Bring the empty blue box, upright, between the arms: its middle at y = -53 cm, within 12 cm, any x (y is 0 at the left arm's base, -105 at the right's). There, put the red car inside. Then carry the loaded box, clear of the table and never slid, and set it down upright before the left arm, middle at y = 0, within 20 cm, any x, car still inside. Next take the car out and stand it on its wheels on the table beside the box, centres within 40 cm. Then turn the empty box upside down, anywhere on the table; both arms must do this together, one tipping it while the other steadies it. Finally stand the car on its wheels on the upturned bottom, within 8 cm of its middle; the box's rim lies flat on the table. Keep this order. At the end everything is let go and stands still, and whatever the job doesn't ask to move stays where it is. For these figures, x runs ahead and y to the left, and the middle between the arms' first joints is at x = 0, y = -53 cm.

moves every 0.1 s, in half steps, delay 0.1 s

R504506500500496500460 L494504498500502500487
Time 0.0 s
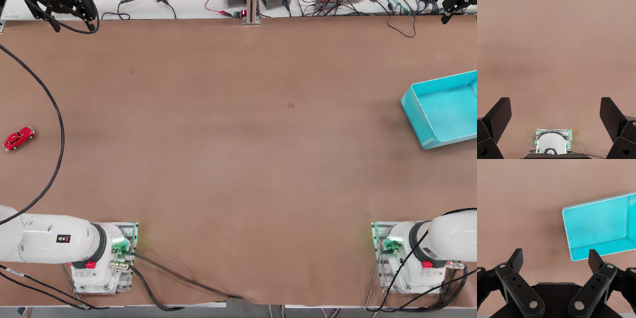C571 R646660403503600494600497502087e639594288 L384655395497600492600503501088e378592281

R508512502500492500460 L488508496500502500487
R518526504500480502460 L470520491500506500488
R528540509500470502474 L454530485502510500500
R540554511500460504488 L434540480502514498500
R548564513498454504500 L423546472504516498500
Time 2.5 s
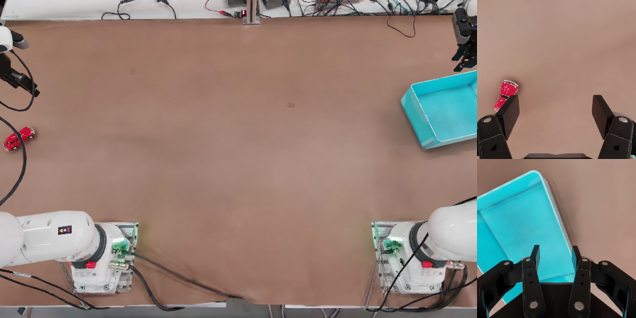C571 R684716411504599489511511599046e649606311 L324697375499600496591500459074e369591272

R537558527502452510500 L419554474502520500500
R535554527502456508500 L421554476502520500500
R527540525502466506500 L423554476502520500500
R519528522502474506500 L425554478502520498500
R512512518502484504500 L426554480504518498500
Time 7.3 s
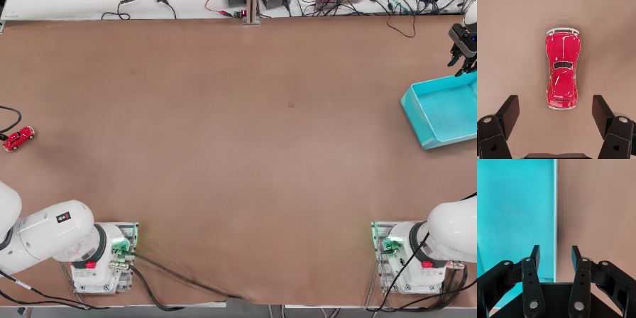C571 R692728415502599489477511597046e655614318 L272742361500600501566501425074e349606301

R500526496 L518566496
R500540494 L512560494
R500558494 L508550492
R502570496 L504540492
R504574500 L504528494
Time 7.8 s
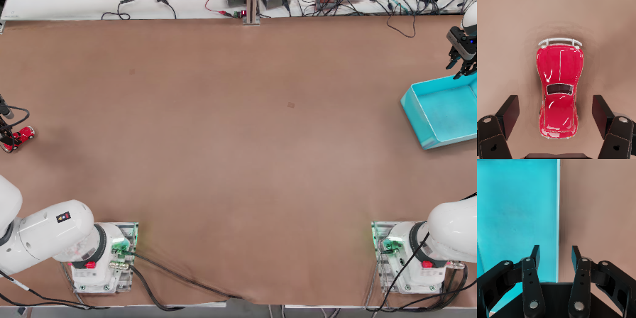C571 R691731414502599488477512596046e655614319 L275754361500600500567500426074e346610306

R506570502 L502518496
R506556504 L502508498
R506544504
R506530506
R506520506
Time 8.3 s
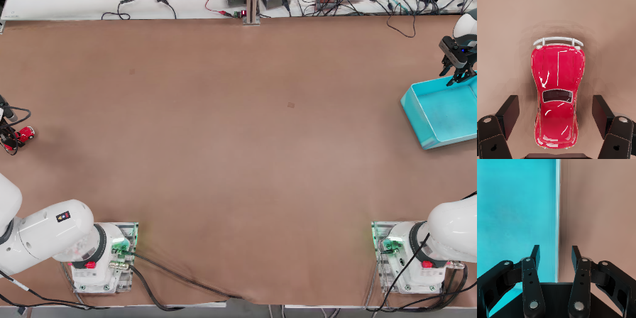C571 R691740413502599487476513596046e656617321 L275757361500600500568500426074e345612308

R506516506506502498460 L502498498500500500460
R506514506506502498460 L502498498500500500460
R506514504504502498460 L502498498500500500460
R506514500502502500471 L502498498500500500460
R504510500502502500486 L502498498500500500460
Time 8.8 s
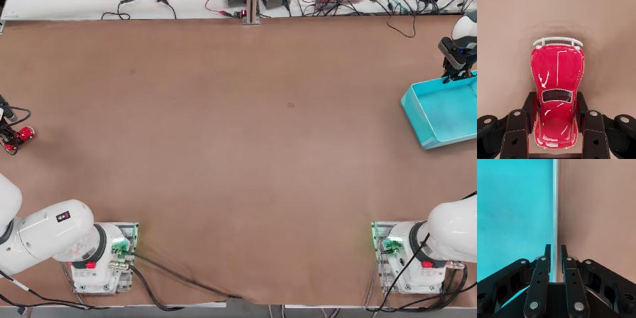C571 R691741413503599489476512596010e656617321 L275757361500600500568500426040e345612308

R504506502 L502498498500500500460
R504496502 L502484498500500500460
R504486502 L502470498
R504464502500502500496 L502432498
R504444502498502500496 L504398498
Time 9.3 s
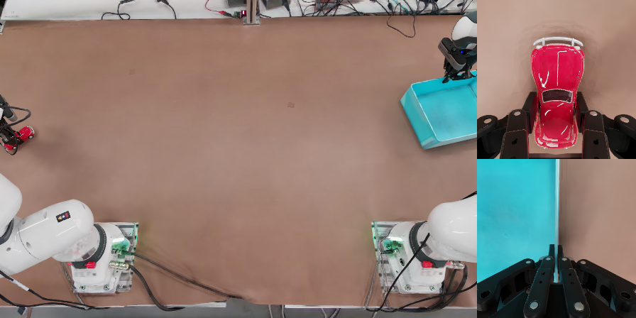C571 R692741413503599489476512596005e656617321 L275757361500600500568500426040e345612308

R504436502 L506378492
R502432498 L506370488
R500436494 L508382486
R498448490 L510400484494496500490
R498458488 L512420484494496500490
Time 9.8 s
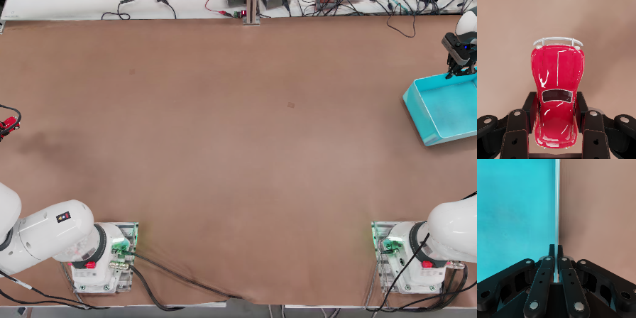C571 R692736415503599490477511597004e655616321 L274737363500600503566502425040e350604299

R498466488 L510436484492496502490
R498470488 L508448484492496502490
R498470488 L506456486492496502490
R498470488 L506464486492496502490
R498470492 L504466486494496502490
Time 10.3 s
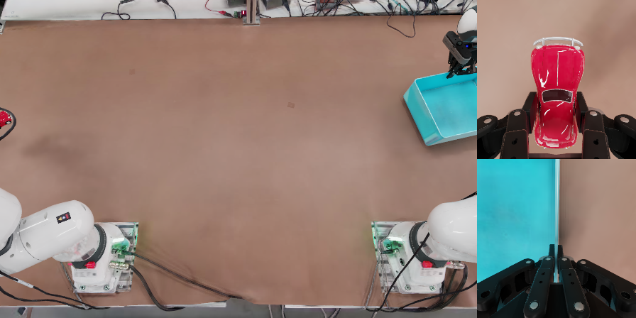C571 R692735414503599489477512597004e655615320 L275728362501600503566502425040e353600293

R500476496 L502468488494496502490
R500488498 L502466486494496502490
L502466486492496502490
R500506500 L502466488492496502490
R498508500 L502470488492496502490
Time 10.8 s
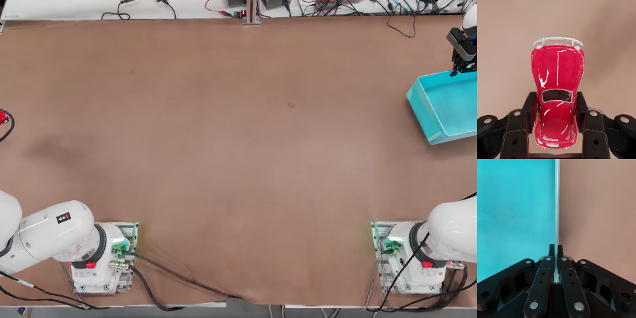C571 R692731413503599488477513597004e655614318 L275725362501600503566502425040e354599292

R498508502 L500476490492496502490
R498508502 L500482490492496502490
R498508502 L498484490492496502490
R498508502 L498484490492496502490
R500506502 L498484490494496504490
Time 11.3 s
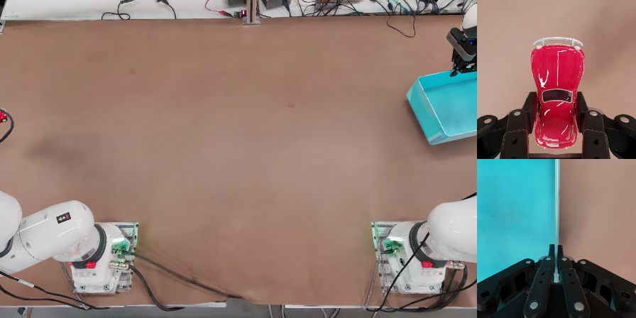C571 R692731413503599488477513597004e655614318 L275723362501600502566501425040e354599291

R500506502 L498486492496496502490
R502504502 L502490496
R502502504 L502494496
R502500504
R502500504
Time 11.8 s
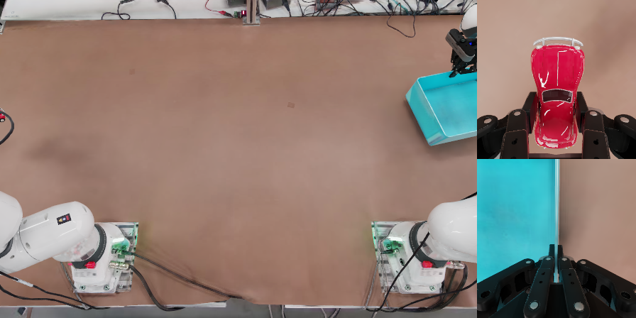C571 R692732413502599487477513596005e655614319 L275721361500600500568500427040e355598290

R502498504
R502498504
R500498504
R500500504
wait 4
R492500498498502498496 L508504500
R484500496498504498496 L518502500500498500490
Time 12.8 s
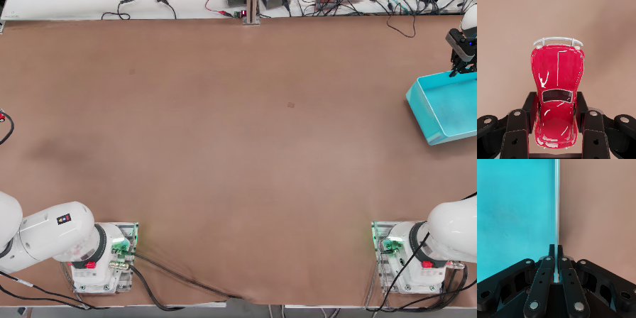C571 R692732413503599488477513597005e655614319 L275721361500600500568500427040e355598290

R464500491498510500496 L538504501500494500490
R446500485500514500496 L558502501500492500490
R427498476498518500496 L582500500500490502490
R409496468500522500496 L596496500502488502490
R399490462500524500496 L606492501504486502490
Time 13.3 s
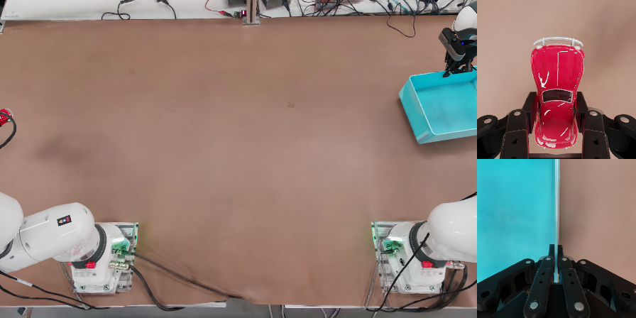C571 R685733414502599487485513598005e653614319 L282722361501600498571498430040e357597289

R395484455500526502496 L608492501506486502490
R395480451500526502496 L606492499506486502490
R397480452502526504496 L604494498506484502490
R397482452502528504496 L604494498506484502490
R395484451502528504496 L602494498506486502490
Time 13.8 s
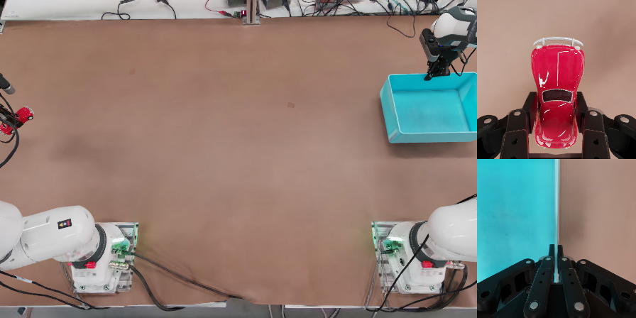C571 R668733410502599486501514599005e648610316 L301722362501600497578498437040e363593281

R393486451502530506496 L602494498506486502490
R393486451502530506496 L602494498506486502490
R393486451502530508496 L602494500506484502490
R395484453502528508496 L602494500506484502490
R395484453502530508496 L600494500506486502490
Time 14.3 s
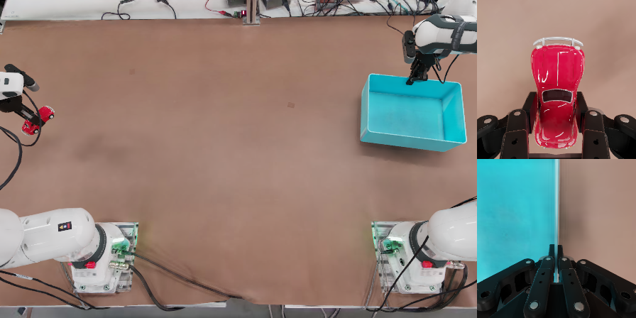C571 R652733406501599486516513598005e643606312 L318722362501600497583498445040e367591275

R395484453502530506496 L600494500506486502490
R395484453502530506496 L598494500506486502490
R395484453502530508496 L598492500506486502490
R397484454502530508496 L598492500506486502490
R399484454502530508496 L598492500506484502490
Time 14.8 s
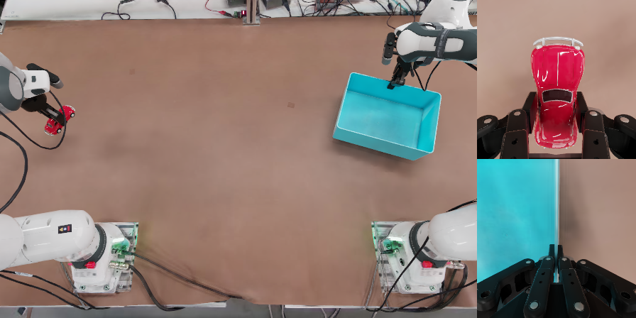C571 R634733402499599487533513594005e638604308 L337722363501600497588498453040e371590269

R399484454502530508496 L598494502506484502490
R399484454502530508496 L598494502506484500490
R399484454502530508496 L598494502506484500490
R399484454502530508496 L598494502506484500490
R399484454500530508496 L602494502506484498490
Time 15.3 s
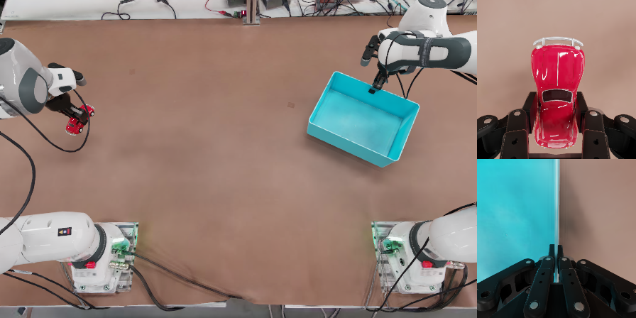C571 R615733397497599488549512586005e634602305 L357722363499600497593500463040e375590266

R401484454500530506496 L604494502506484498490
R401484456500530506496 L606494503506484496490
R403484458502532508496 L606494503506482496490
R403484458502532508496 L606496503506482496490
R405484456500532508496 L604496502506482496490
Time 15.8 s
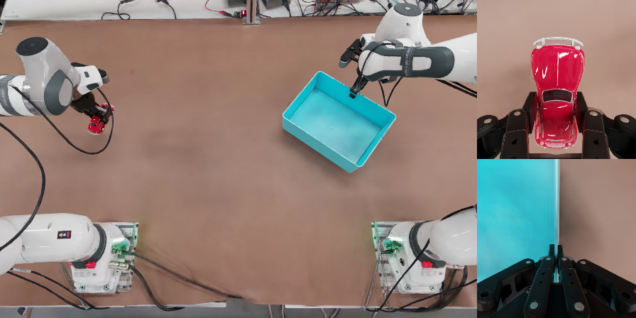C571 R597733392495599490563511577005e629601303 L375721363498600497596501472040e377590264

R405482456500530508496 L604496502506484496490
R405482458500530508496 L604494504506484494490
R405482458500530508496 L606494507506482494490
R405484460500532508496 L606494509504482494490
R405486460500532508496 L608494513504482494490
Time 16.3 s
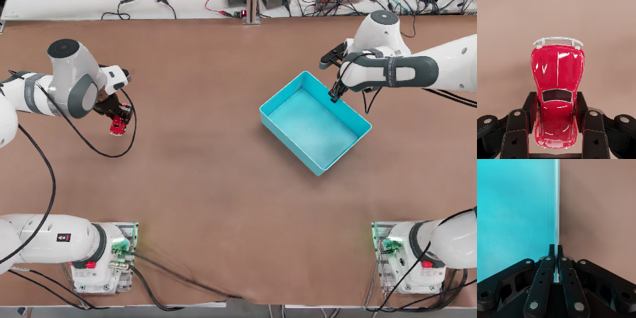C571 R581733388494599491574510566005e626601302 L392722363498600498598502480040e380590264

R405486462500532508496 L610496515502482494490
R403488464500530508496 L612498517502482494490
R403490466500530508496 L614502517500482494490
R403492468498530506496 L616504517498484494490
R401494472498530506496 L616506517498484494490
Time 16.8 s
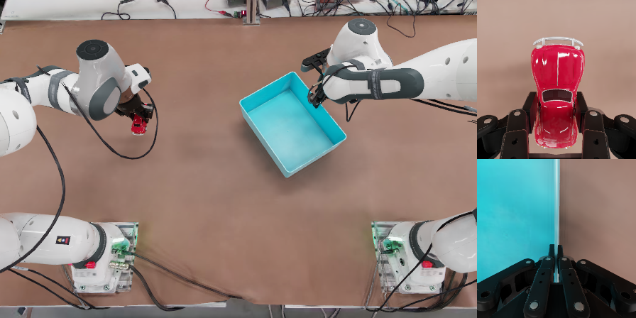C571 R564731382492599494585510552005e621601300 L409720363497600501600503491040e382590265

R399496476498530506496 L612506517498484494490
R396498482498530506496 L608506517496482494490
R402504486500528506496 L598506514496484494490
R408508488500526504496 L588506514496484496490
R424518492500522504496 L576506514496484498490
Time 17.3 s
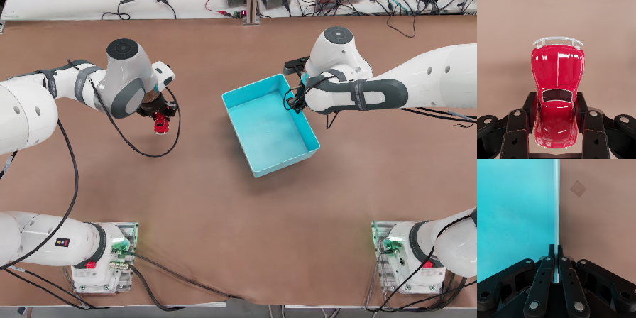C571 R545730375490599495593511535005e616602300 L429720363499600501600501502040e385591271

R440528497500518502496 L566504514496484498490
R462540503500512500496 L558504513498484498490
R478550509502508500496 L552504511498484498490
R488552512 L546504511498484498490
R492550512 L542502509498486500490
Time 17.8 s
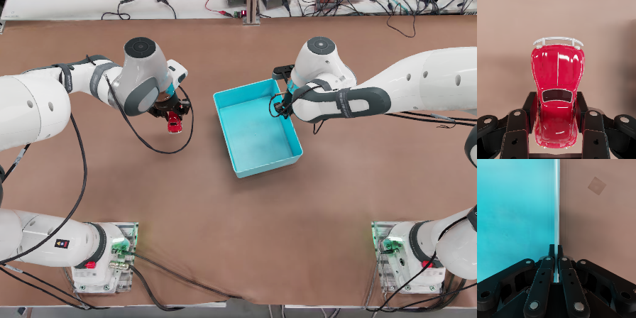C571 R536736373489599496596511527005e611605302 L439721364500600501599500513040e387592275

R494538512502502500496 L540502509498486500490
R494526512 L540502509498486498490
R494514510 L538504509498486498490
R494510508 L536504509498486498490
R494510508 L532504509498490500490
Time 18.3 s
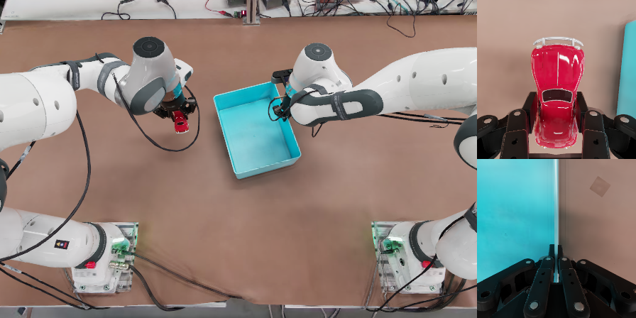C571 R536741373489599496596511526004e610608305 L443720364500600501598500522040e388592278

R494510508 L528504509496492500490
R494510508502502498540 L524502509
R496508506502502498540 L520502508
R496508506502502500540 L516502508
R500508502500500500528 L514504506
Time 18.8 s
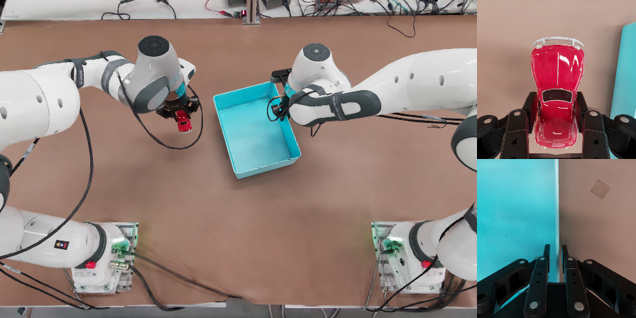C571 R536741374490599497596511526017e609608305 L445721364499600500597501526040e388593279

R506492500498500500516 L514504506
R508474498498500500505 L514504506
R518444498 L510502504
R530418495 L506502504
R534422489
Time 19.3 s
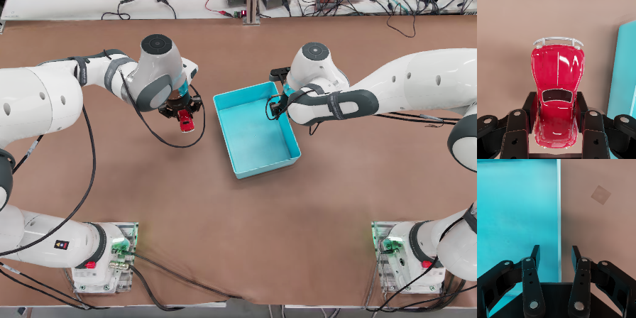C571 R534741376489599499596511525045e609608305 L447721365500600499596501526040e389593281

R554414483
R573416478 L496498500
R577428474 L496498498
R589430470496496500500 L496498500
R593430466494496500500 L496498500
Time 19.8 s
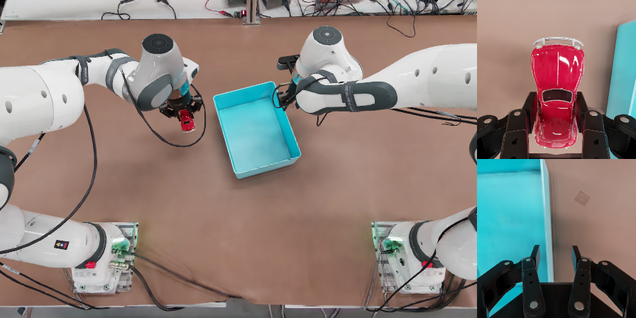C571 R541729379490600500597510524045e614603300 L448721365500600499596501526040e389593282

R587436464494496502500 L496498500
R581438462494496502500 L496498498
R571444462494496504500 L496498498
R561452459494496504500 L498498498
R553458461494496504500 L498498498
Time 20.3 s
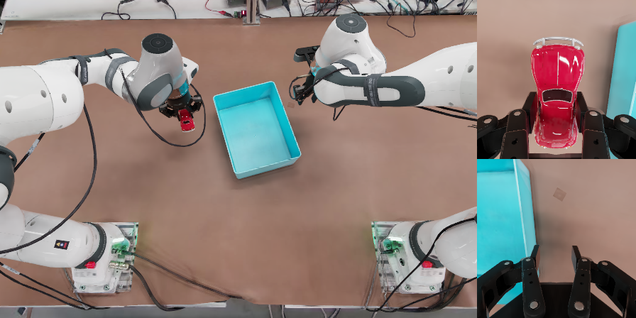C571 R553720379491600500597508524045e620598294 L448721366500600499596501526040e389593282

R547464461494496504500 L498498498
R539470463494494504500 L498498498
R535472463494494504500 L498498498
R533474465494496504500 L498498498
R531474465494496504500 L496498498
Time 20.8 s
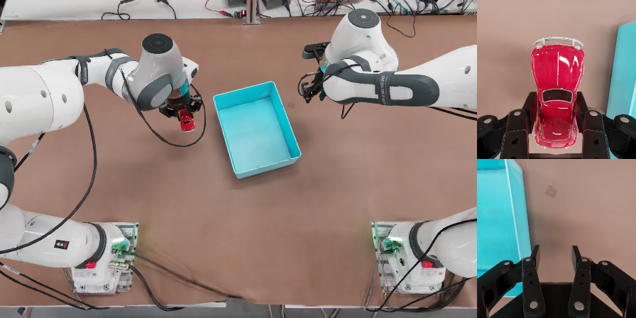C571 R558717379492600500597508524045e623597290 L448721366500600499596501526040e389593282

R533472465494496504500 L496498498
R531474465494496506500 L496498498
R527476465494496506500 L498500498
R523480465494496506500
R519482464494496504500 L498502496
